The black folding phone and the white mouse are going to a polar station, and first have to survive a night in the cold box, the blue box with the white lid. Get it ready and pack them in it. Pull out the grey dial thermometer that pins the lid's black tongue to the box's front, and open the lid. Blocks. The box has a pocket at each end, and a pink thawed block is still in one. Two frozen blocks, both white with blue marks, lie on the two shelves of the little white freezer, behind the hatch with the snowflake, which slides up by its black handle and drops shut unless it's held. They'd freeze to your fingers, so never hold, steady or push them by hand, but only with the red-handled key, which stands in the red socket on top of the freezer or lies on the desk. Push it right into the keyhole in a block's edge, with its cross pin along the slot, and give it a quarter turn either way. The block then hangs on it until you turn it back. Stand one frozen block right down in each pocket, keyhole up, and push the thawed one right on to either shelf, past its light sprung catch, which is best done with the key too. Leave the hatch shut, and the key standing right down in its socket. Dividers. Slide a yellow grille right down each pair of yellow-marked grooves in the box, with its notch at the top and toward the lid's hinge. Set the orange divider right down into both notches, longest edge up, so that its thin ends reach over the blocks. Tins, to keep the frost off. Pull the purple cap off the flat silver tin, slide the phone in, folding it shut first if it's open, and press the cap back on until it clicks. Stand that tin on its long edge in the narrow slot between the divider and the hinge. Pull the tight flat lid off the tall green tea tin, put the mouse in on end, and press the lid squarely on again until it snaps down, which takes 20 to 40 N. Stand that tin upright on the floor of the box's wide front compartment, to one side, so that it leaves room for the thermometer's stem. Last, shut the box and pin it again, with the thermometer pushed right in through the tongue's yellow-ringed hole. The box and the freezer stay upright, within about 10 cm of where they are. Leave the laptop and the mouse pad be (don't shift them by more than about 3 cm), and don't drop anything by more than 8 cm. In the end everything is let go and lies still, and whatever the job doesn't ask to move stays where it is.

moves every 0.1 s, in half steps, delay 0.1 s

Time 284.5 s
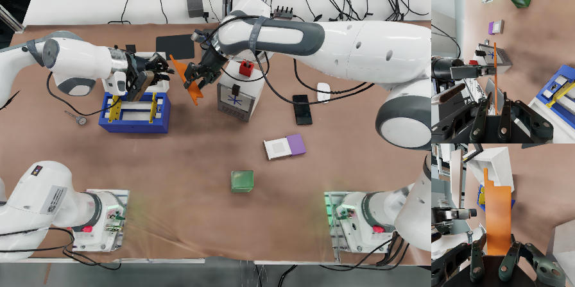C572 R472676359440574470566567534060e596594299 L454666368562570534438571466028e310620292

R475512527494494508490
R475512527494494508490
R479510525496496508490
R483506526496496508490
R487504527498498507490
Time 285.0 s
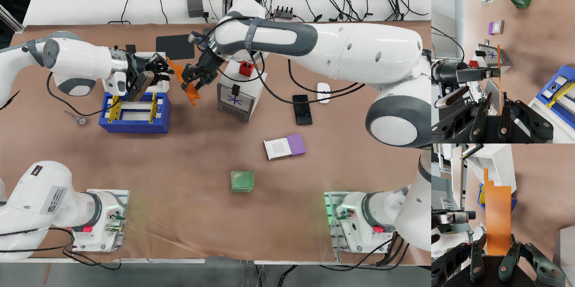C572 R470678359440573468565568534060e594598301 L454666368562570534438571466028e310620292

R489502526498498507490
R491500526497498505490
R491500526497498505490
R491500524497498505490
R490496522
